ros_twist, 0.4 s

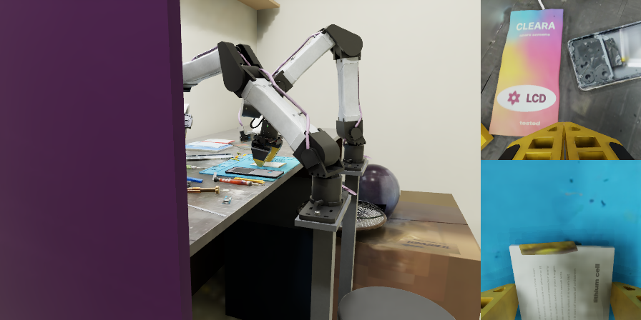R 261 -85 18, 16 0 -99, -1 -100 0, 65. L 543 -14 89, 30 -55 -78, -91 -42 -5, 0. Camera -134 961 250, 41 -89 -20, -91 -42 -1

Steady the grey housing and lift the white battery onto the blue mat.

right_twist: {linear: {x: 0.001, y: 0.001, z: 0.000}, angular: {x: 0.00, y: 0.00, z: -0.01}}
right_gripper: {position: 0.094}
left_twist: {linear: {x: 0.000, y: 0.000, z: 0.000}, angular: {x: 0.00, y: 0.00, z: 0.00}}
left_gripper: {position: 0.000}
